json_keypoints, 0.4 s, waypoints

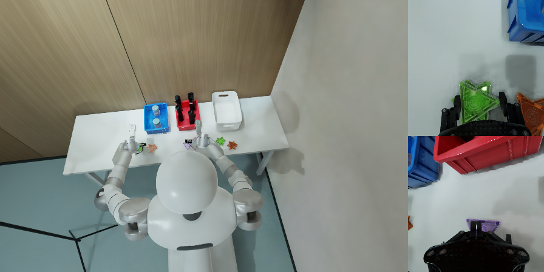R 596 26 42, 47 40 -79, 4 -90 -43, 0. L 601 378 32, 49 7 -87, 15 -99 0, 59. Camera -185 -44 1385, 52 -3 -85, -8 -100 -2
{"right": {"points": [539.6, -22.0, 136.3, 595.4, 34.9, 46.0, 596.2, 16.9, 37.3]}, "left": {"points": [541.4, 369.3, 135.8, 606.8, 338.8, 32.0, 594.8, 417.2, 31.7]}}

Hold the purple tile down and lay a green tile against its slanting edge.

{"right": {"points": [541.6, -23.0, 128.9, 597.5, 33.9, 38.7, 598.3, 15.9, 30.0]}, "left": {"points": [540.2, 367.9, 141.6, 605.3, 339.3, 37.9, 594.2, 413.5, 37.6]}}
